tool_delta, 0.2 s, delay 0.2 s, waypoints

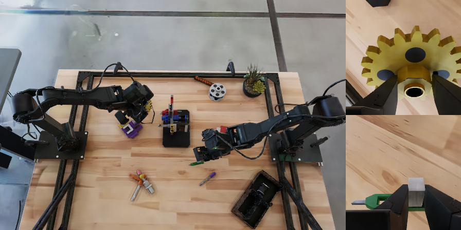R 109 963 238, -56 82 -12, 77 57 28, 12. L -138 951 467, 36 87 34, -70 49 -51, 26. Camera 1030, 0 91 41, 100 0 0

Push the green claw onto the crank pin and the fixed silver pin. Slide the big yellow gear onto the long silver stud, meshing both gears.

R501495499502511479488 L520513491508511480474
